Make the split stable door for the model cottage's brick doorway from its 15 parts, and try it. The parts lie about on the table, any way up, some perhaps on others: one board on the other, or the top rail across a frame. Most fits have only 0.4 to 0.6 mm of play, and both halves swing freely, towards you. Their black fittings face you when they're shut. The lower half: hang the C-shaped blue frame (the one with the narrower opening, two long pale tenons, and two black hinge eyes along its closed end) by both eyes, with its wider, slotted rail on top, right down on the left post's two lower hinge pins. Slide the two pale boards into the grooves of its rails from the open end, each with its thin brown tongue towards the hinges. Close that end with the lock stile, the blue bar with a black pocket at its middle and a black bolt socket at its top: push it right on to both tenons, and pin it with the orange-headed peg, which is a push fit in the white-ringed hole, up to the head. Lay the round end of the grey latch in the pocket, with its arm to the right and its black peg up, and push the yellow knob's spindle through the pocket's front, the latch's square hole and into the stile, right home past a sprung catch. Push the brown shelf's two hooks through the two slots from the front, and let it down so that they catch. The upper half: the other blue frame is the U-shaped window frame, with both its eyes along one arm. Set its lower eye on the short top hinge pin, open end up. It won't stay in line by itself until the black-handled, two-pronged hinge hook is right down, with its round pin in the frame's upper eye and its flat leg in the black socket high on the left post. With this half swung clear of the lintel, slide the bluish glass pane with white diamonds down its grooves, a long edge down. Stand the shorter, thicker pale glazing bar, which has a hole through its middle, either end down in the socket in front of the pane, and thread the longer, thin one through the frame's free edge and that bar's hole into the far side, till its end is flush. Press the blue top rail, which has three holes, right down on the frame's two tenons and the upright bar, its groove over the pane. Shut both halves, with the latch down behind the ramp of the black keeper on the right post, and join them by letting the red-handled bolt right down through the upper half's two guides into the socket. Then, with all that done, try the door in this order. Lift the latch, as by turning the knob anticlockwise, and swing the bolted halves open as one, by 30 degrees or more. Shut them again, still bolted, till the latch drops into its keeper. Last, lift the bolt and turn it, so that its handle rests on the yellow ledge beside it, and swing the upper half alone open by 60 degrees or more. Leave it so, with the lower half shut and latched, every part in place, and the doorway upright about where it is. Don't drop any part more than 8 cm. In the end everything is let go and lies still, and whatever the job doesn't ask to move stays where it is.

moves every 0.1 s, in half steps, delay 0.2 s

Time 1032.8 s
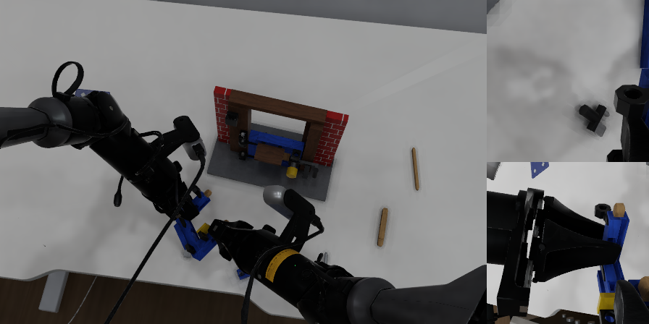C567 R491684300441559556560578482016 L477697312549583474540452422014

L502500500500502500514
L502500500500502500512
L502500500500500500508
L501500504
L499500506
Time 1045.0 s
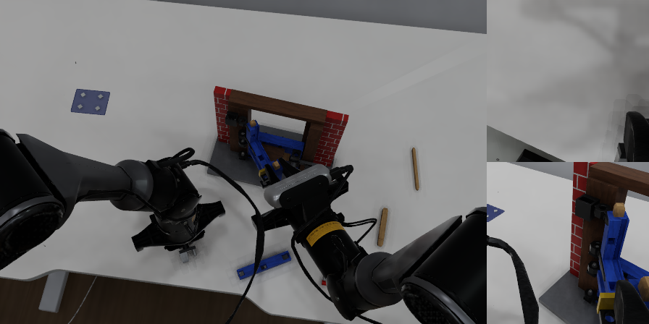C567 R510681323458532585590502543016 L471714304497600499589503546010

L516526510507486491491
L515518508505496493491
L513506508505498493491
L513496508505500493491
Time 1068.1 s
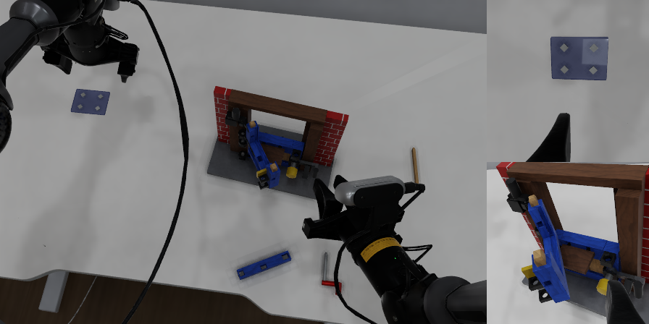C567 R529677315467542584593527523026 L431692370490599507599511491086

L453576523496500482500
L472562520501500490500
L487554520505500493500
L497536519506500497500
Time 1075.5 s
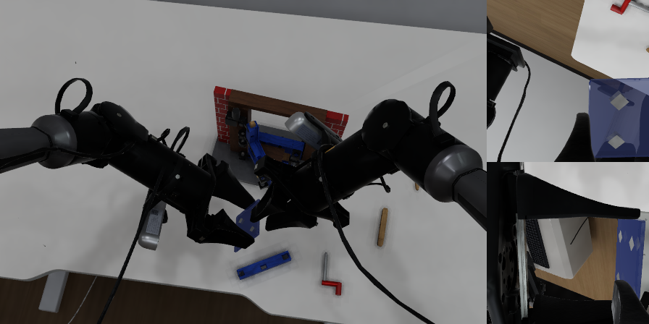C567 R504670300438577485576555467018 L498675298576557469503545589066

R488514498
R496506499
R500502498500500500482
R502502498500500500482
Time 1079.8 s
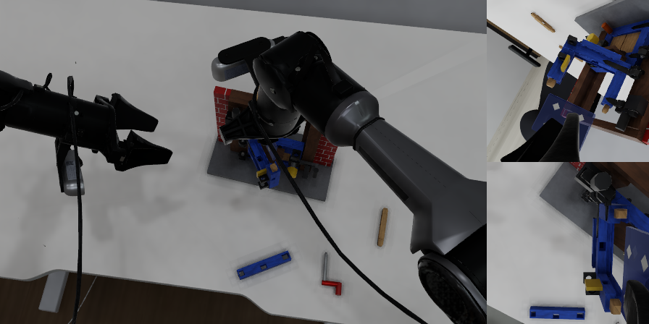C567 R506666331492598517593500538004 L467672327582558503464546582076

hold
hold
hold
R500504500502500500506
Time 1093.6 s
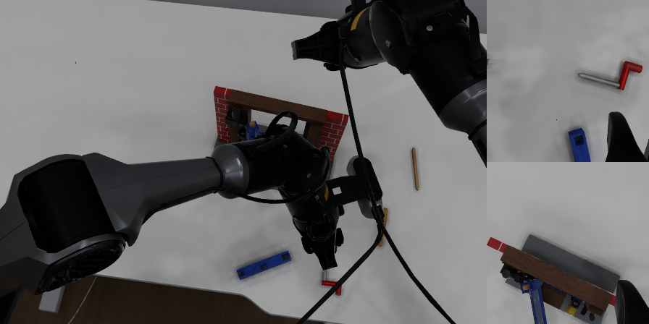C567 R527638347486586550598506518015 L530692299529594485513480403030

L511516507518534501500
L513514508519534503500
L513514508519534503500
L513514508517534504500
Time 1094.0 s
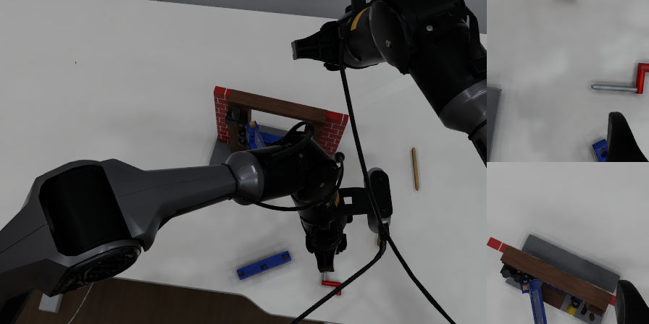C567 R527638347486586550598506518015 L532694299526596489493491401030

L511514509517534504500
L512514511517532504500
L513514508519532503500
L513512508519534503500
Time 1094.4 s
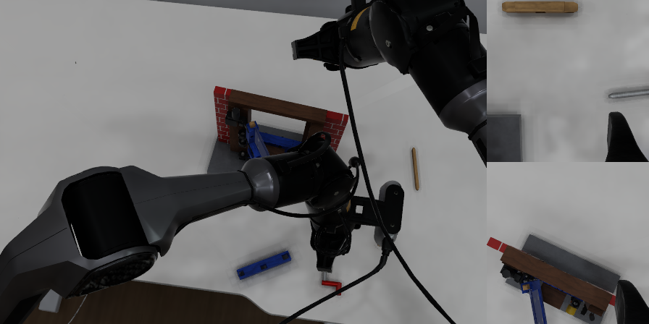C567 R527638347486586550598506518015 L535697301523597494474500403030

L513512508519534503500
L514512510519534505500
L514512510517532506500
L514512510517532506500
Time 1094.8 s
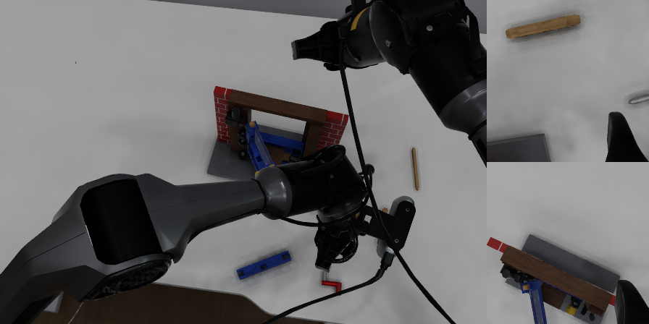C567 R527638347486586550598506518015 L538699301521598500456509411030

L513512508517532506500
L513512508519534505500
L513512508519534505500
L513512508519532507500
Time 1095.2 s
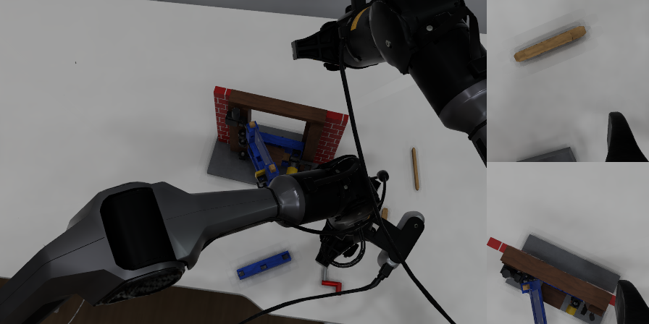C567 R527638347486586550598506518015 L541701302519598504442515420030

L515510508519532507500
L513510508519532507500
L513510508519532509500
L513510508519532509500
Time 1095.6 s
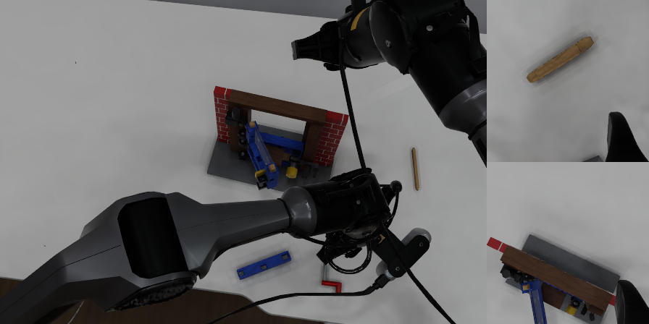C567 R527638347486586550598506518015 L544703303518598512426521437030

L511510507519530509500
L511510507519530509500
L513508506519530509500
L513508506520532511500
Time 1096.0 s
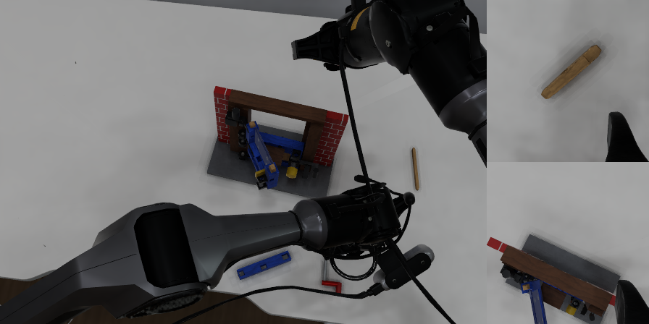C567 R527638347486586550598506518015 L547705303516597519415524454030

L513506506520530511500
L513506504522530511500
L511506505522528513500
L510506503522528513500
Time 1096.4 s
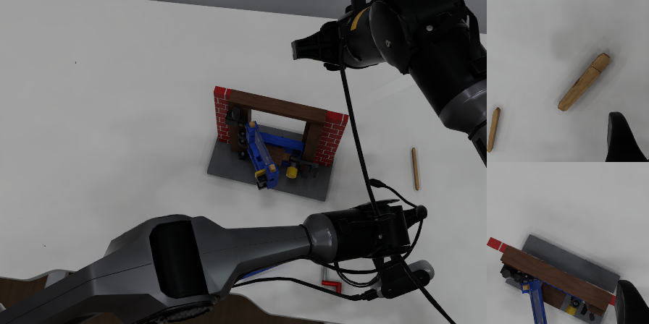C567 R527638347486586550598506518015 L549707304516595526407523470030

L510504501524528513500
L510502499524526515500
L510500497526524515500
L507500495526524515500
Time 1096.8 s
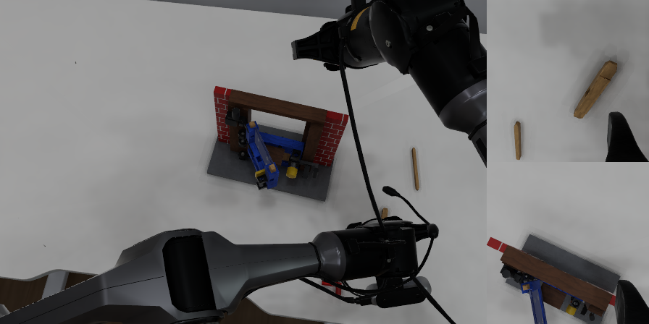C567 R527638347486586550598506518015 L551708303514593535403519489030

L507496493528522514500
L509494493530522514500
L509492493530520512500
L511490490530520512500
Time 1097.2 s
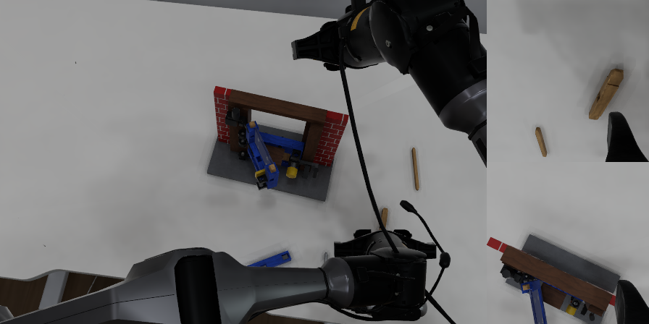C567 R527638347486586550598506518015 L553709301514588546401512506030

L511490492530518510500
L511490494528518510500
L509500505519512507500
L504508516511506505500
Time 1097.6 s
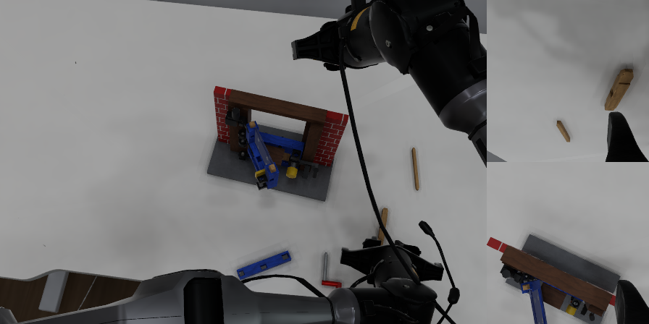C567 R527638347486586550598506518015 L555708298515580558402505519030

L501512524506500503500
L500514526
L499508522
L496502517
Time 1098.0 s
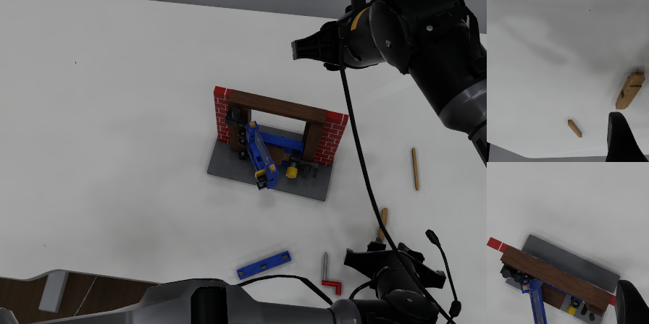C567 R527638347486586550598506518015 L557711299516577561403501524030

L496498513
L495496511
L493496511
L495498511
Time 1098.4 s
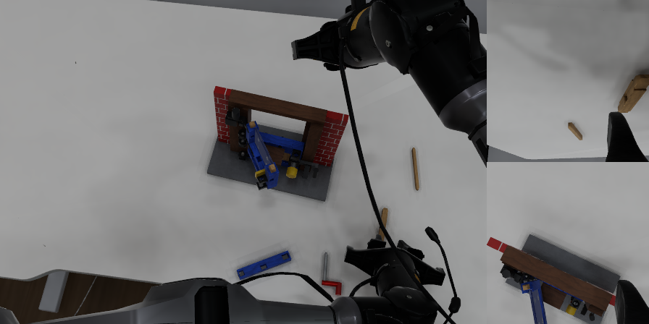C567 R527638347486586550598506518015 L557711300516577562403501524030

L497498506
L496498503
hold
hold
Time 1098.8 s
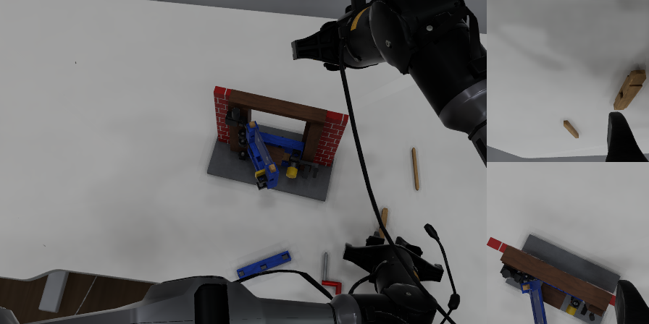C567 R527638347486586550598506518015 L557711301515577562403500523030

hold
L501512508
L502522518
L504530526
L508536527
L510532525
L511528521
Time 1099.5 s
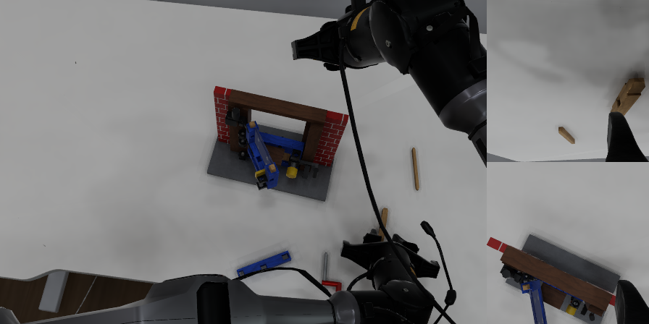C567 R527638347486586550598506518015 L556715305513577563402499522030

L512516511
L510510503
L510504499498504498470
L508502497497504496471
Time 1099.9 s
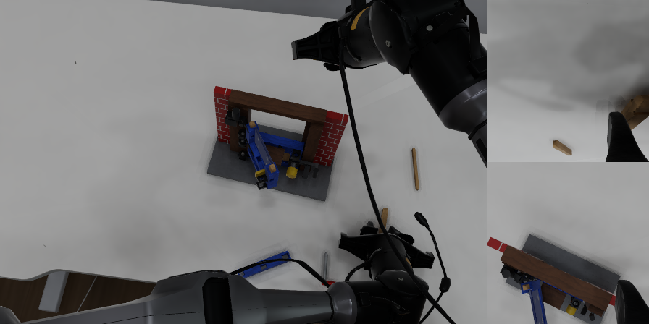C567 R527638347486586550598506518015 L556718308513576563402499522030

L508504497497502496486
L506506497498502498493
L506504497498502498493
L504504497498502498493
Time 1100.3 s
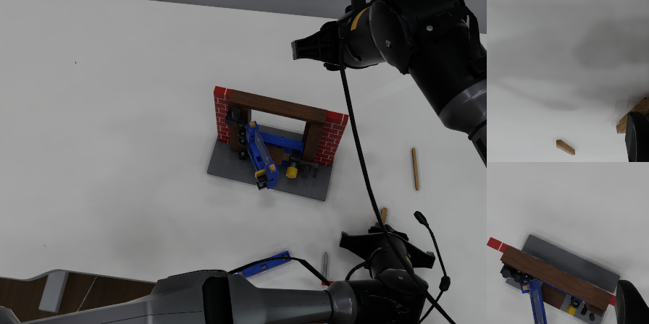C567 R527638347486586550598506518015 L557718308514576563403499523009

L502504498
L502504498
L499504496
L497504496
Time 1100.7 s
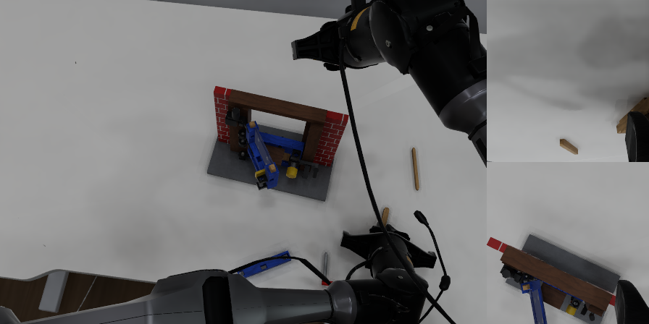C567 R527638347486586550598506518015 L557718308515576563403500524009

L498502498
hold
hold
hold
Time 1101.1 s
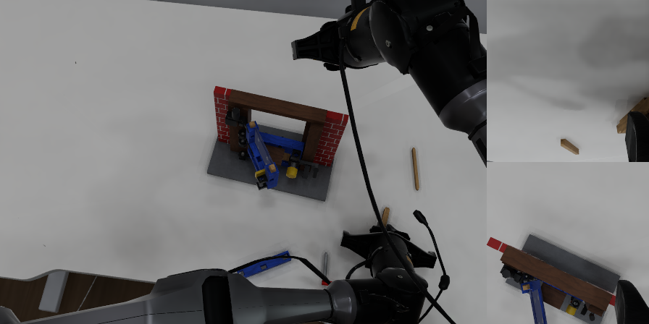C567 R527638347486586550598506518015 L557718308516576563403500524008

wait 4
L498480500
L498458500
L499444510499496492493
L503430524498492482493
L505430536496488472493
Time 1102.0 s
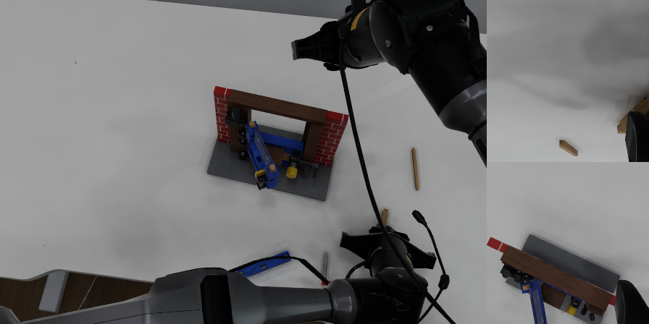C567 R527638347486586550598506518015 L557717307515578561403500524008

L506436544495484464493
L500442546495482462493
L498444547495484462493
L494444543493484463493
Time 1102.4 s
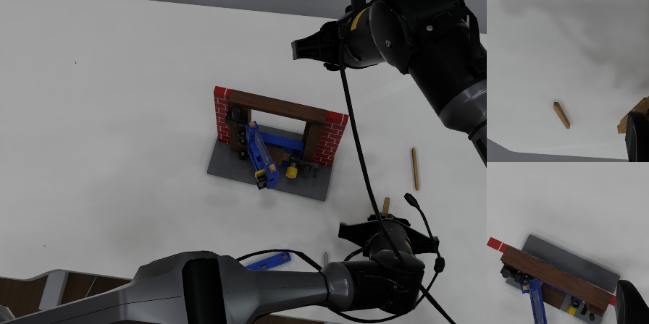C567 R527638347486586550598506518015 L556708311521578559402515515008

L493442537491486463493
L490444532489486463493
L486444528489486463493
L483448525487486463493
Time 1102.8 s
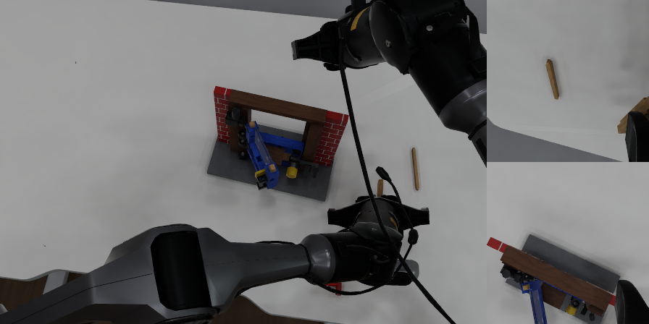C567 R527638347486586550598506518015 L553702317529578555405532505008

L481448521487486463493
L476452515485486466493
L473452512483486466493
L471456506481486468493
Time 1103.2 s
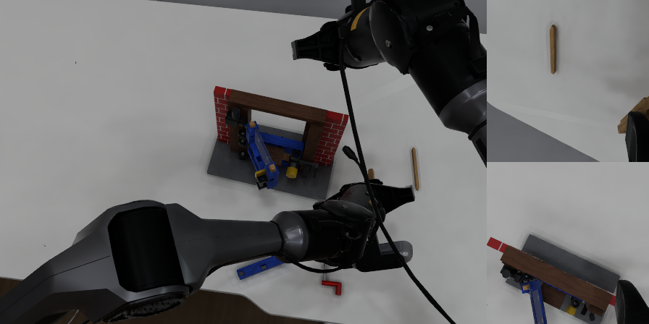C567 R527638347486586550598506518015 L548696319538577551412548493008

L470458502479486469493
L467460496478488471493
L465462493478488471493
L462464487476488471493
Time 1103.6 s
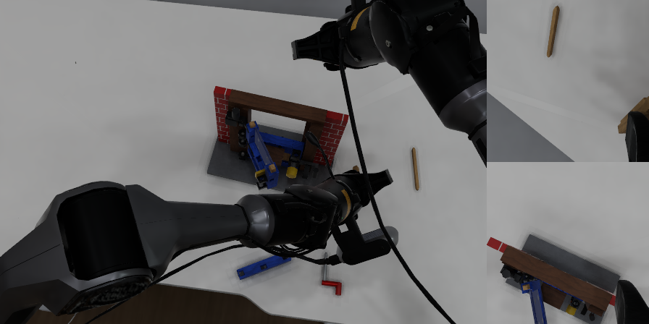C567 R527638347486586550598506518015 L541692318545577545421558479008

L461466483474486471493
L461466481474488473493
L461468479474486473493
L460470475472486476493
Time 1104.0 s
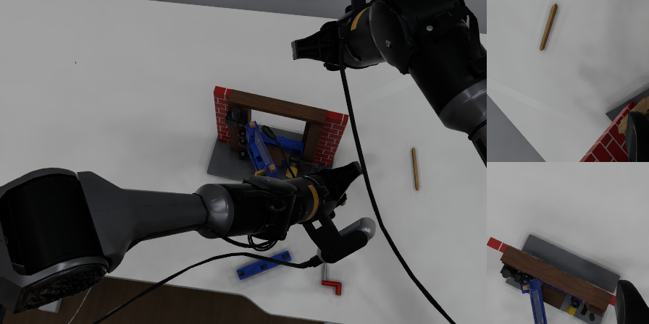C567 R527638347486586550598506518015 L533689316551577538430563467008

L460470473472486476493
L458470472470486476493
L457470470470486476493
L459472467470486476493
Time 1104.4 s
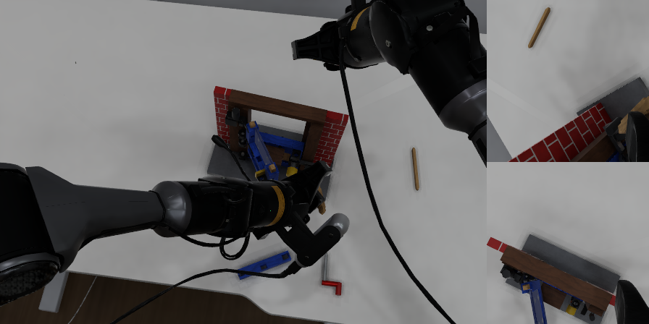C567 R527638347486586550598506518015 L523686310557576530442563449008

L459472465469488478493
L459474463471490480493
L459476463471488480493
L462480477473484482493
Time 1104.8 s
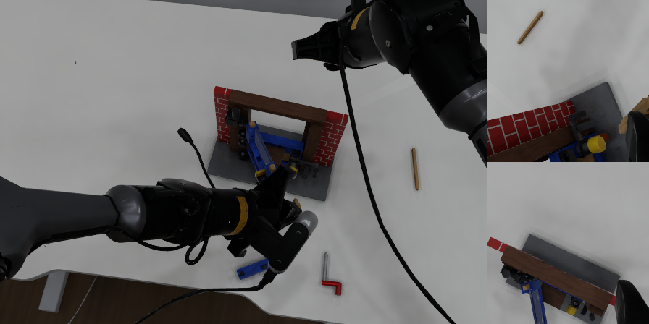C567 R527638347486586550598506518015 L515683304563574522454559434008

L466484491473478483493
L471488508474472487493
L474490520476470489493
L478494529479468491493
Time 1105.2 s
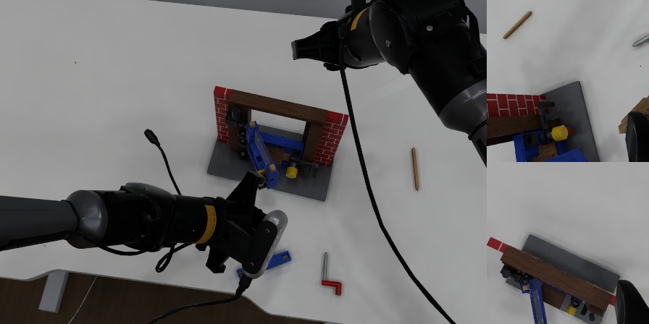C567 R527638347486586550598506518015 L508682301566573518463552423008

L478496533481470493493
L479496537483468494493
L477496540483466494493
L477498541485466496493
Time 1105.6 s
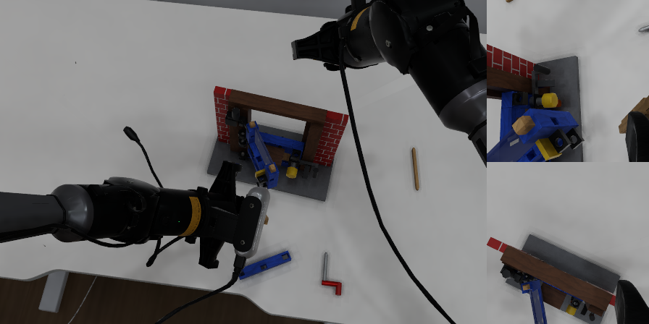C567 R527638347486586550598506518015 L502683306564574521482542411008

L474500544485466496493
L472500546483464496493
L472500548483464496493
L474500548485464496493
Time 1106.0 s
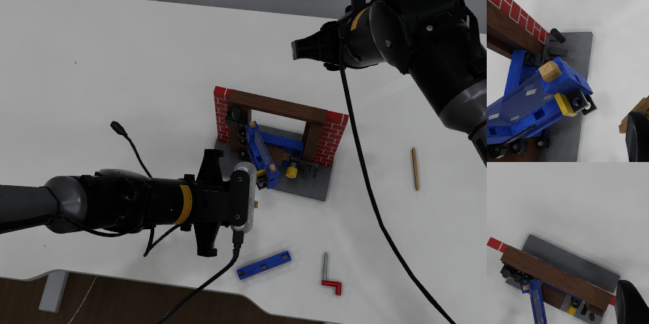C567 R527638347486586550598506518015 L498684312561575526500533406008

L477498550487466494493
L483496553489466491493
L485492555486466490493
L492486558486466486493
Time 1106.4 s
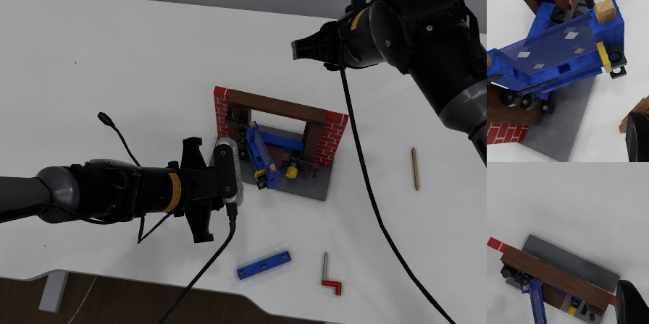C567 R527638347486586550598506518015 L493685317558576530516525405008

L496482559488466484493
L510474555489476477493
L521464550488482471493
L537452535487492465493
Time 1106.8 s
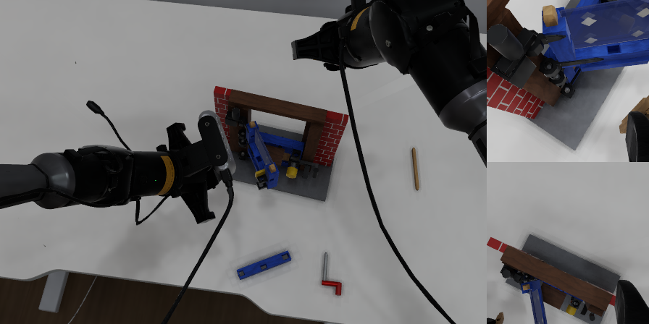C567 R527638347486586550598506518015 L490684326556575535537514408008

L545444522489504463493
L544454510490510469493
L540468500489512477493
L533486504494508487493
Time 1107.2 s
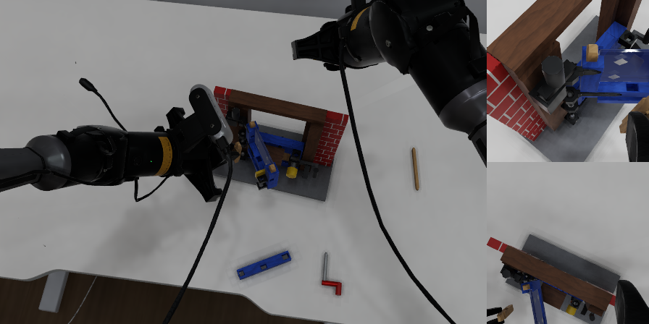C567 R527638347486586550598506518015 L495678330568566531541500409008

L527498508497506492493
L522504513
L522504515
L520498513503502495493
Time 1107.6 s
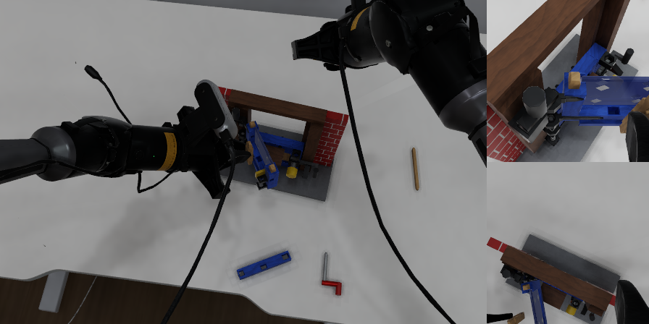C567 R527638347486586550598506518015 L498679329572565525539493408008

L516492512505502495493
L513488508505502495493
L513486508506502497493
L513488506
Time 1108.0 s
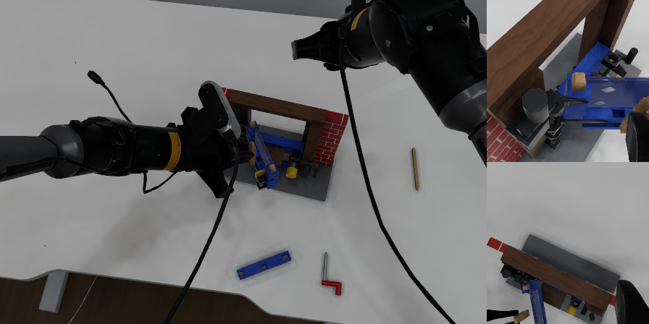C567 R527638347486586550598506518015 L499680330572564526539493408008

L511490507
L507492507
L505494505
L505496503
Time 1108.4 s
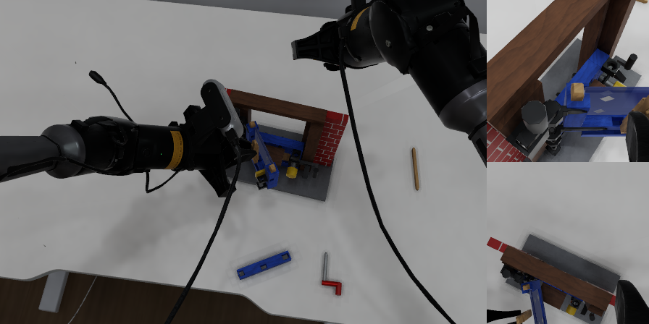C567 R527638347486586550598506518015 L500679330573563526538494408008

hold
hold
hold
hold
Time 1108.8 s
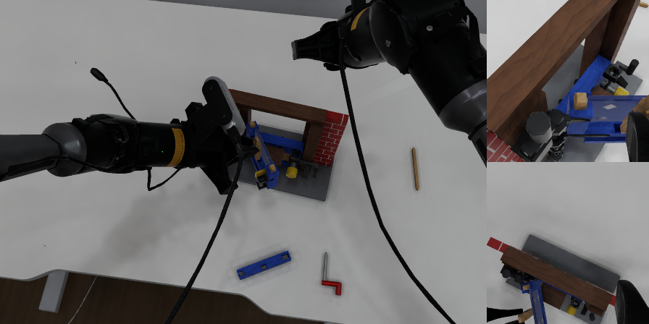C567 R527638347486586550598506518015 L500679331573563527538495408008

L500504500502502502493
L502506500505502503493
L502508502508502503493
L503508504509500505493
L499506504506498503493
L496506503
L494506501
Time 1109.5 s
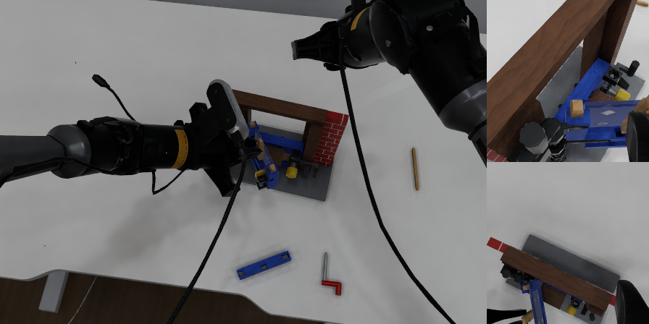C567 R527638347486586550598506518015 L502679331573563528536500407008

L494508499
L494510499
L496512499
L495512497
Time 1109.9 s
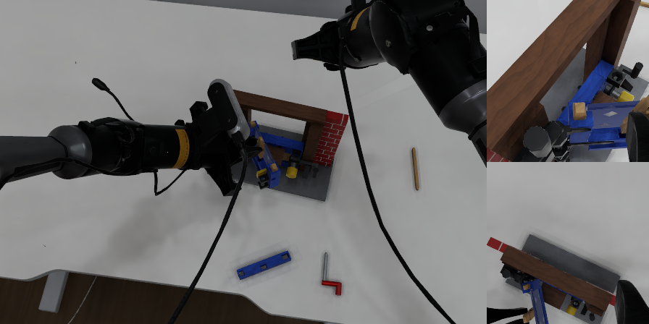C567 R527638347486586550598506518015 L502679331573562529537500407008

L498510498
L498506498
L500504498
L500506498
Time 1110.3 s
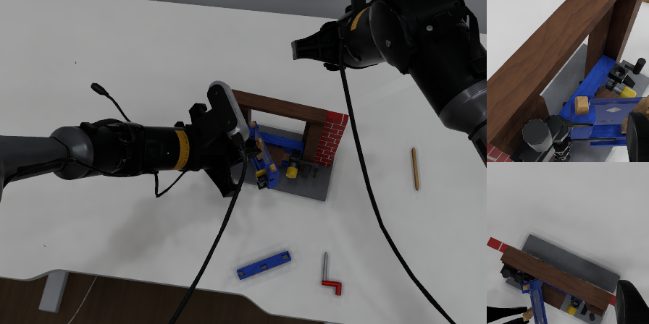C567 R527638347486586550598506518015 L501680331572563529537500407008

L500510498
L500508498
L500506498
L498504498
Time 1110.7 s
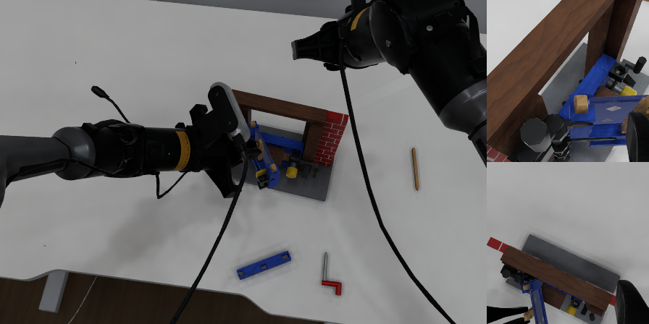C567 R527638347486586550598506518015 L502681331572563529537500407008

hold
hold
hold
hold
